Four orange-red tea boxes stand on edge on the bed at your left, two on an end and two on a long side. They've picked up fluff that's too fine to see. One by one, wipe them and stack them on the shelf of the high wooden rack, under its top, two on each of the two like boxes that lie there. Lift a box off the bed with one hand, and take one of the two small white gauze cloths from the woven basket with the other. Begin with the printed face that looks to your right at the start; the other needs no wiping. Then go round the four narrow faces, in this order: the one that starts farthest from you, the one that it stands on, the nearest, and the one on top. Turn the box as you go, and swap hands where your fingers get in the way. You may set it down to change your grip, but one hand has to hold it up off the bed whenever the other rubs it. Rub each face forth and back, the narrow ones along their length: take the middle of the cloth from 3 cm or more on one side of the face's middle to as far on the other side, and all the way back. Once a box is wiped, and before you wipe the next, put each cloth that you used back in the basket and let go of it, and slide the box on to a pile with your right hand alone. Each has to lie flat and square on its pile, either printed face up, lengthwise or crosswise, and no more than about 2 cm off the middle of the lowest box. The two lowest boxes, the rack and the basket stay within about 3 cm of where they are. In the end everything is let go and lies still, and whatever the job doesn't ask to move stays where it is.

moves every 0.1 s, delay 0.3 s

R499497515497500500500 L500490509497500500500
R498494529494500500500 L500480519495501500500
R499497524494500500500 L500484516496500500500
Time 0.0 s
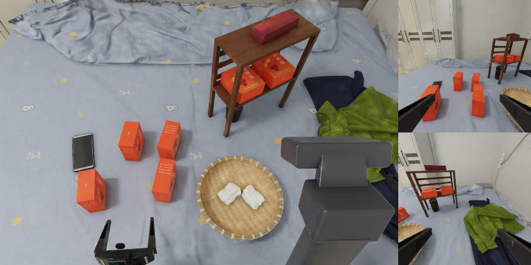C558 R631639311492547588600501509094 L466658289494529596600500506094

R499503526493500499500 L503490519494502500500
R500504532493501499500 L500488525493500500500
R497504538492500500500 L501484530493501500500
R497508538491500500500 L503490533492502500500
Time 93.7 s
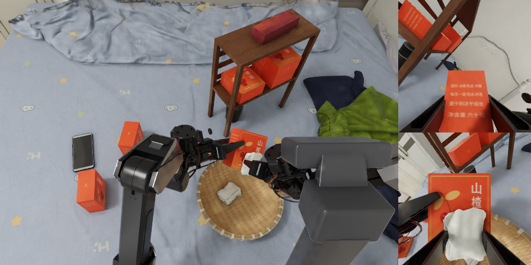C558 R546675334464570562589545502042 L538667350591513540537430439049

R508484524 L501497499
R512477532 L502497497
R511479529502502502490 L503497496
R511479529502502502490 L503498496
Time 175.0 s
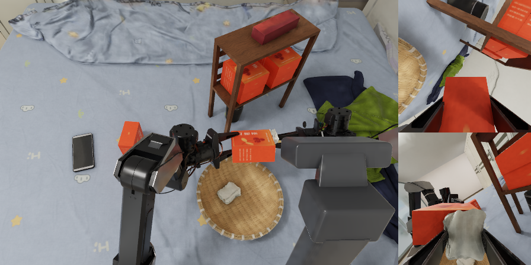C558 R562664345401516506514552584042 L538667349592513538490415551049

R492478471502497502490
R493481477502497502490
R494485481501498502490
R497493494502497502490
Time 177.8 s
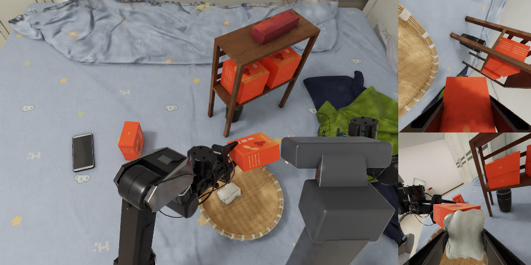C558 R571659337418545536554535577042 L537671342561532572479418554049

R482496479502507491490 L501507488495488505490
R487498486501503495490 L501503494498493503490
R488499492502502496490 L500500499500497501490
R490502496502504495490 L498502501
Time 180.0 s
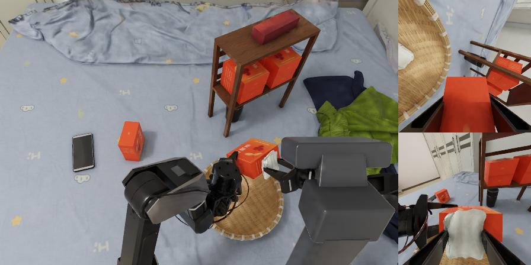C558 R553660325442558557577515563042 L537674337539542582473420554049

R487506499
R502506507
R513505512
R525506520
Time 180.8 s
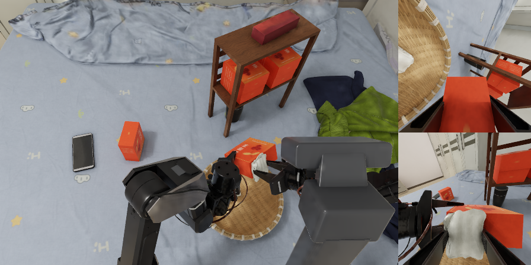C558 R553664329440558555575516564042 L536675337537543582473420554049

R523504517 L501499499
R517502513
R513501510
R504499502
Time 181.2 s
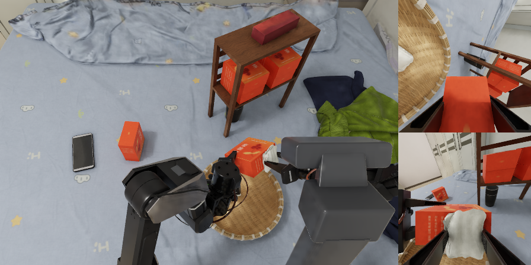C558 R561666336442558557577515562042 L537674337538542582473420554049

R492497493
R478494483
R470492476
R476496481499497501490
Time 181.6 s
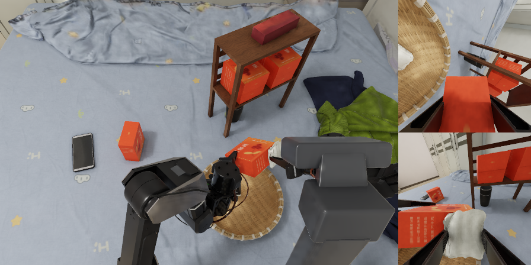C558 R563666338445559559579513560042 L537674337538542582473420554049

R475497480499497501490
R473496478
R474496480
R480498484
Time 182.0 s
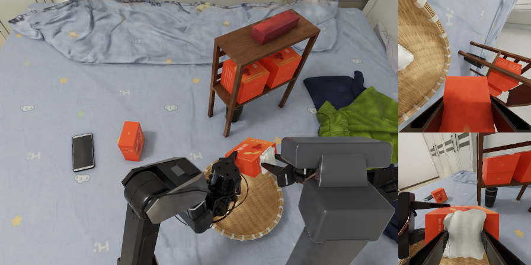C558 R555663331445558560579514560042 L537674337538542582473420554049

R483499486
R489497486
R498496489
R509492492
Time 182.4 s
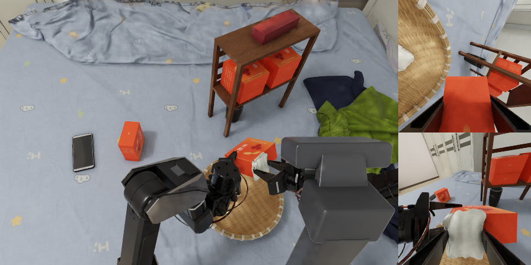C558 R548661325444558559578514560042 L536674337538542582473420554049

R516489492
R517495492497500498490 L501502509498503504490
R515503492495501495490 L503503517497507508490
R512513493492500491490 L503498527498510510490
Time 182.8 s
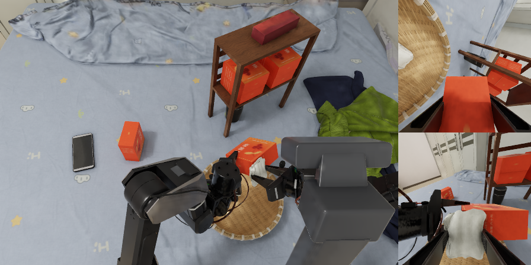C558 R549660321443559558577514562042 L537674337539542582473420554049

R509518495490500490490 L504494531498512511490
R506523498488500488490 L504492534498512511490
R504528500486500486490 L505490535498513511490
R501531502486500485490 L504490534498513511490
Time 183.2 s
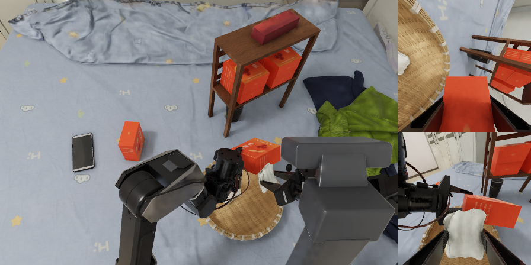C558 R554664318450570551579512561042 L541676343546553571495421561049

R500533505486500485490 L503492533498513511490
R498534506485499485490 L501494531497514511490
R497534508485499484490 L500496529497515510490
R496534508486499484490 L498497527497515510490
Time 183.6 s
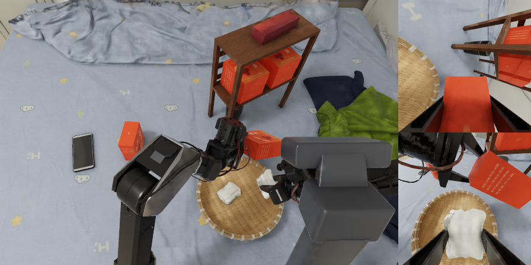C558 R555675319466587535580508559042 L544672355551563558521425562049

R496535508486499484490 L496499524497515510490
R496536505486500485490 L495500521497514509490
R495537504487500486490 L494502518498513509490
R495537501490499488490 L494504513498511507490
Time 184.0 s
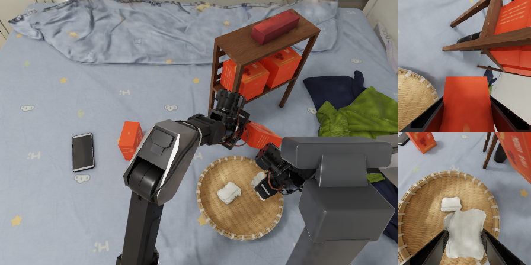C558 R555687322485597517580501560042 L544669364555572542547432556049

R495538499492499489490 L494505509498509506490
R498525497495499493490 L495506505498505504490
R499522499498500497490 L497505503
R501520500 L497505501
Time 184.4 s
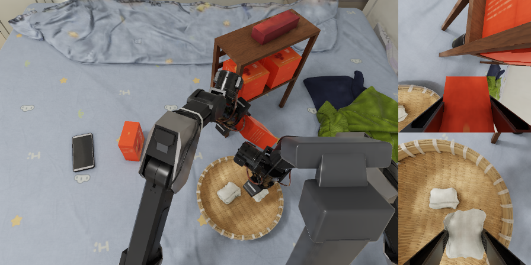C558 R553698323500600505580497560042 L543668368554578532561437548049

R502519500 L496503500
R503517498 L496502500
R503514498 L496502500
R502511499 L497502499
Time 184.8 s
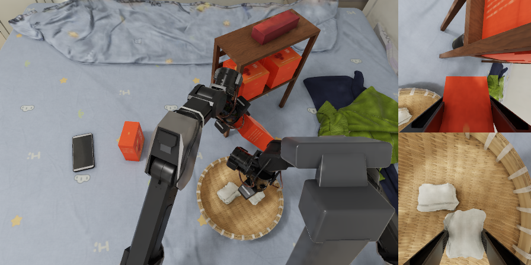C558 R552707323504600502580496560042 L543668369554579530564439547049

R502510499
R501509499
R501509499
R501509499
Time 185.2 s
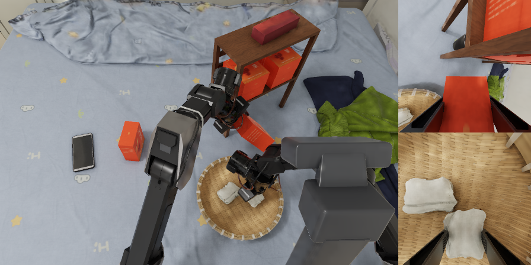C558 R553711323504600502580495560042 L542669369553579530564439548049

R501508498
R501505498
R501502499
hold
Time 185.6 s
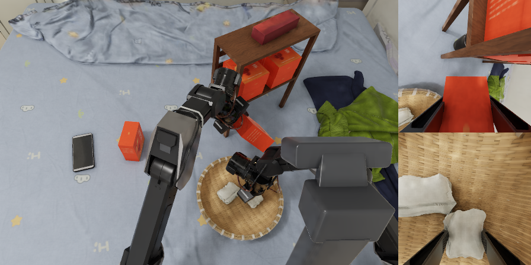C558 R553714323504600502580495560042 L542669369553579530564439548049

hold
R501500500500500500521
R501500500500500500521
R501500499500500500517
hold
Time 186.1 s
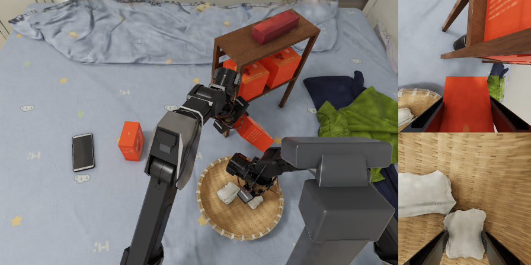C558 R553715323504600502580495560045 L542669369553579530564439548049

hold
hold
hold
R499491500
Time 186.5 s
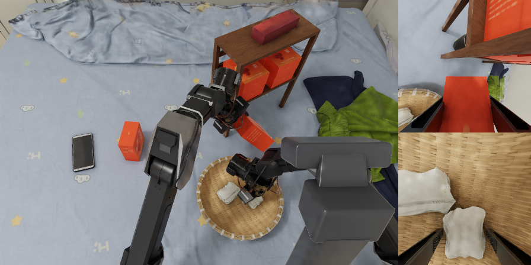C558 R553715322505600502580495560062 L542669369553579530564439548049

R499482500
R498469501
R496460502
R495470502
R497473505505499504520
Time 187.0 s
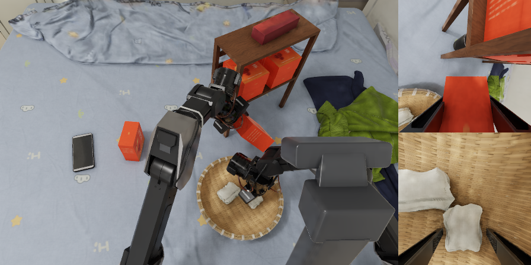C558 R554711322506600500580495560062 L542669369553579530564439548049

R501471505508497506520
R506467505513496507510
R510463507517496508500
R513464503518496508500
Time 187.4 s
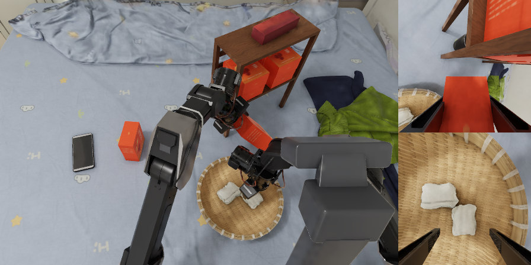C558 R553701323503600504579495561075 L542669369553579530564439548049

R513465501519497507500
R512466497520497506500 L499498490498501502490
R510466495520496506500 L499497480496502503490
R508467494519496505500 L499494473495502504490
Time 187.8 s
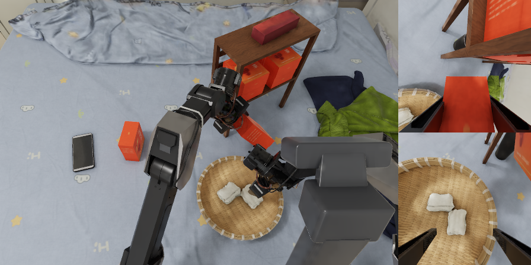C558 R557688325491595530576487564081 L542669369553579530564439548049

R506467495519497505500 L501492470496503505490
R502468495520497505500 L501492469495503505490
R501470496520497505500 L500492470495503504490
R501482496511498503500 L500495482497502502490
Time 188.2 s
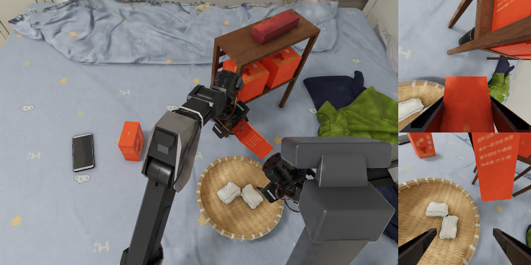C558 R559676324483582554574474562081 L541668360549584523568446549049

R498485498510499502500 L500496484497502502490
R494482501513499502500 L500498484497501503490
R494485499512498502500 L501497484497501503490
R494490501509499501500 L501498490
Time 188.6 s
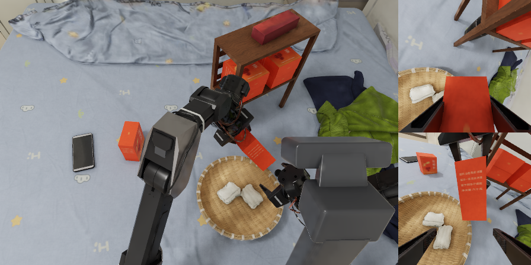C558 R559668324478568570573464558081 L541666353547586518572451550049

R494494503507500501500 L501499496
R493496503506500501500
R494500502504499500500
R494500501504499499500
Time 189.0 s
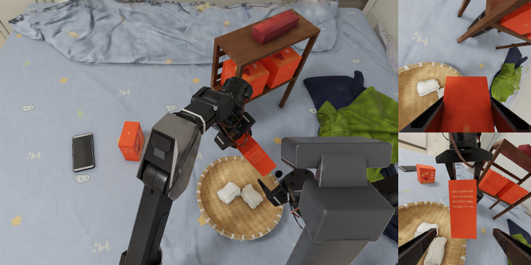C558 R556662325475556579574459553081 L541666349545588515573454550049

R494498502505500499500
R493499502505500500500
R496501500
R499503499
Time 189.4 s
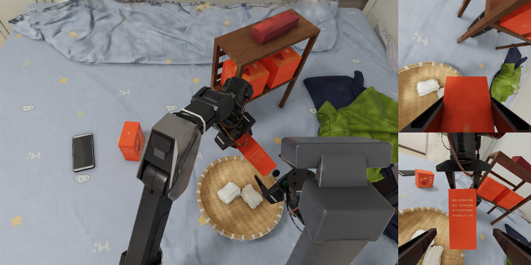C558 R554660326474550582574455550081 L541665348545588515573454550049

hold
hold
hold
R497506508
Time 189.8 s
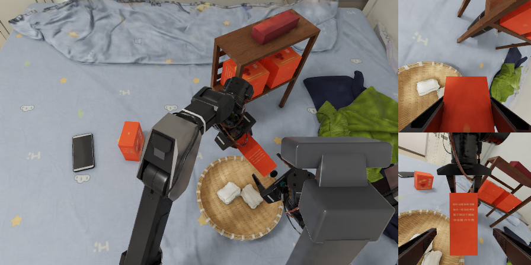C558 R553660327474548583574454550081 L541665348545588515573454550049

R494511516
R493514521500500499493
R494514521500500499493
R496511516500500500488
R497508511500500500491
R498504505500500500460
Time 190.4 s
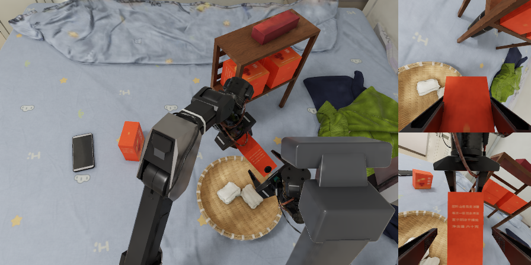C558 R551663332473548583573454550077 L541665348545588515573454550049

R499501502500500500460
R499500501500500500460
R499500501500500500460
R499500501500500500460
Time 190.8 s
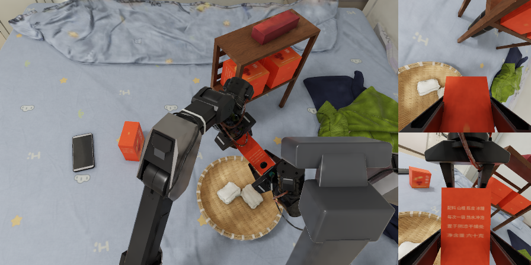C558 R550666335473548583573454550049 L541666348544589515574455550049

R499500501500500500460
L500500500500500500524
L500500500500500500524
L500500500500501500519
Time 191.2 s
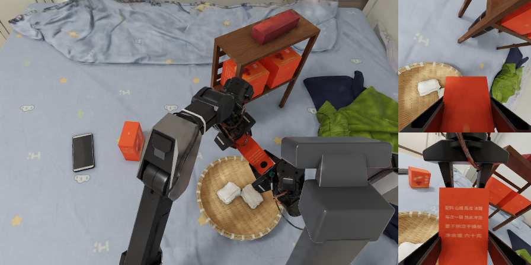C558 R550666335474548584573454550049 L541666348544589515574455550049

R500498500
R501497500
R501497501
R501497501
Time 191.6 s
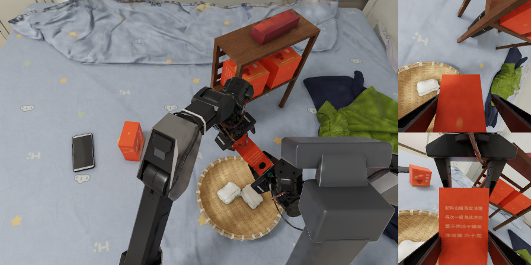C558 R549667335474549583572453551049 L541665348545588515573454550071

R501497501 L496494499
R501498500 L493487498
L488476497
L484467497
L489475500
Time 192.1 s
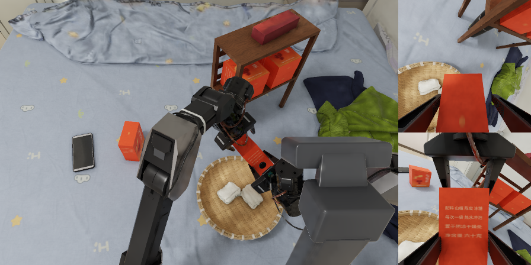C558 R550667335474549583573453550049 L540664347544589514574455550071

R513502506502497498490 L492486499503503500495
R526504511504493497490 L492494494502507503495
R537502517506493496490 L492500491501509504500
R538498518507493496490 L495502493502510504500
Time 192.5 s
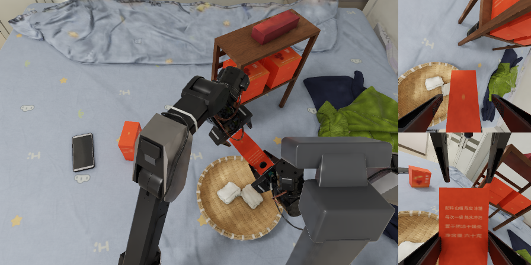C558 R550667336470548583571453553049 L536655346545588515575454547069

R532495516506494497490 L496504493502508504500
R531493516507493497490 L497509492502510504500
R532490518509491496490 L498511491502513505500
R530491517508494497490 L499510492502510505500
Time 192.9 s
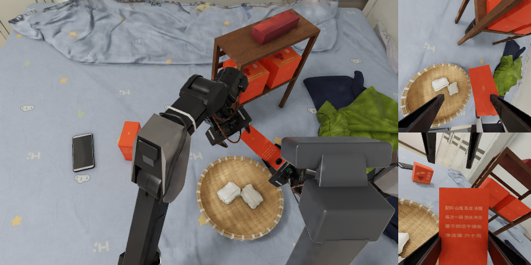C558 R563667342464543583561444556049 L534655343541590511583458536067

R529491515510492496490 L499515491502513505500
R527490515512488495490 L499520489503517507500
R521495511507495497490 L498523489503517508500
R511498506 L499523489502518507500
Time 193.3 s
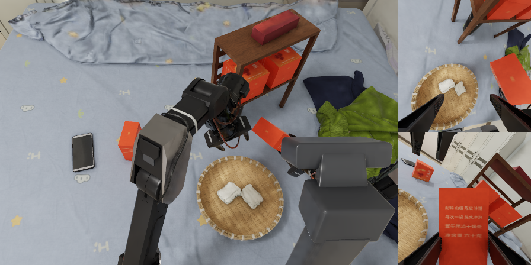C558 R572664348452534581549434557049 L533660340537592507591462518067

L499525490502518507500
L499526491502518507500
L499528490501519508500
L499528491501519508500
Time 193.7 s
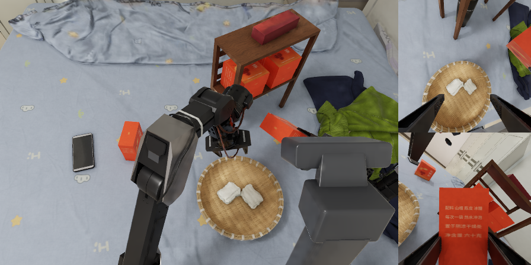C558 R578663352450530581545429554049 L532668337530595504595471492067

L500527491501518508500
L500528491501518508500
L501527491501518508500
L501527491501518508500
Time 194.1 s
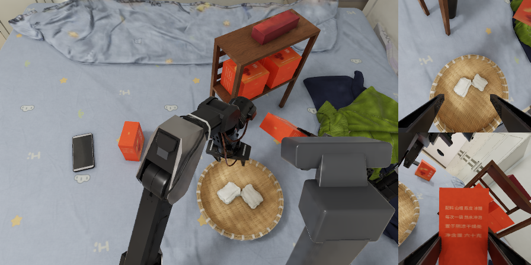C558 R578662352450530581545429554049 L532677334520598500592481466067

L502527490502519508500
L502527489502519508500
L503526487501517508500
L504525486502516508500
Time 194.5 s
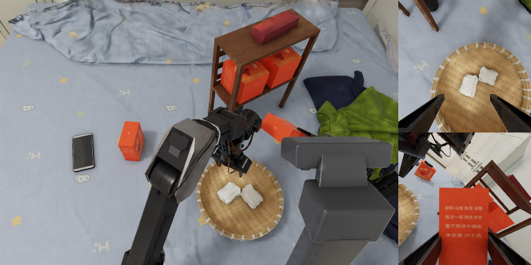C558 R578662352450530581545429554049 L532687332509600500581492442067

L507524483502514507500
L508521482502511506500
L506515487501507504500
L502514493500503502500
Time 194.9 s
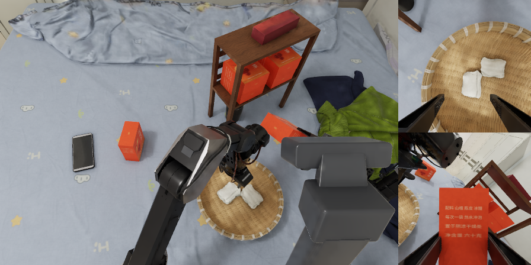C558 R578662352450530581545429554049 L534696328499600502566502425067

L499514498
L498514499
L498512499
L497511500
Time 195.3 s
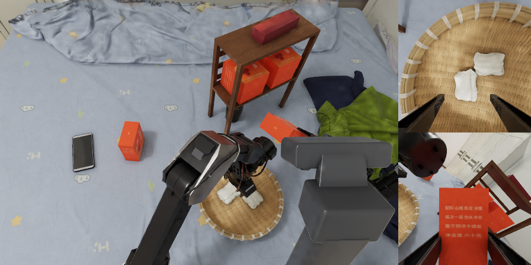C558 R578662352450530581545429554049 L536701325497600504562505421067

L497510499
L497510499
L497510500
L497508500
